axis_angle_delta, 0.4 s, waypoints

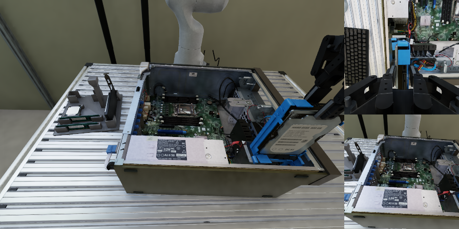R 429 418 306, -1 0 -100, -87 -49 0, 24. Camera 709 295 453, -62 -32 -72, -50 86 5

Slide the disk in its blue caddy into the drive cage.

position: -0.3 -0.3 0.8; rotation: -0.55 -0.12 0.83 0.5; gripper: 0.0
